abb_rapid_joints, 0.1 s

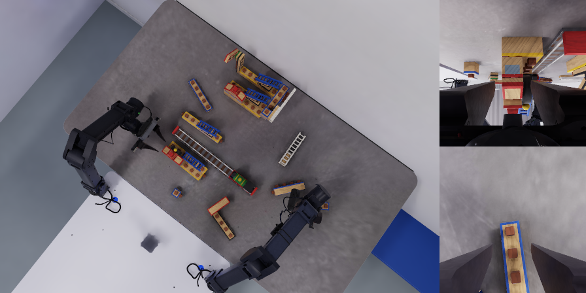R joints -12 126 101 -41 23 -129, 497 -465 69, 28 -44 -85, -90 -42 -8, 48. L joints 8 108 62 -58 57 109, 296 209 80, 1 -86 -52, 100 0 2, 45. Camera 296 -116 1526, 10 9 -99, 61 -79 -1
T_ROB_R: MoveAbsJ [-11.6,125.9,101.5,-41.2,23.3,-128.9], vmax, fine, tool0;
T_ROB_R: g_MoveTo 48.4;
T_ROB_L: MoveAbsJ [8.5,107.6,61.8,-58.2,57.3,109.1], vmax, fine, tool0;
T_ROB_L: g_MoveTo 44.7;

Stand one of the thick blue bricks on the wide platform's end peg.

T_ROB_R: MoveAbsJ [-11.8,127.0,103.2,-42.2,22.4,-134.4], vmax, fine, tool0;
T_ROB_R: g_MoveTo 47.9;
T_ROB_L: g_MoveTo 44.9;
